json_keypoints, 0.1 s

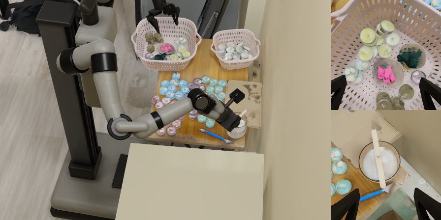R 579 -119 147, 38 45 -81, 77 -64 1, 65. L 252 328 160, 36 -36 -86, -74 -67 -3, 89. Base. Camera 561 -1401 1782, -11 61 -78, 98 18 0
{"right": {"points": [532.8, -173.2, 243.5, 546.0, -91.7, 146.6, 611.6, -146.0, 147.2]}, "left": {"points": [208.2, 371.0, 263.6, 211.1, 291.4, 158.7, 292.0, 364.4, 162.1]}, "base": [0.0, 0.0, 0.000]}

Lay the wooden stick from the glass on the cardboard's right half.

{"right": {"points": [536.2, -172.1, 243.5, 546.9, -90.8, 146.0, 614.3, -143.5, 147.0]}, "left": {"points": [207.7, 370.8, 263.2, 210.2, 290.7, 158.3, 291.8, 364.4, 161.6]}}
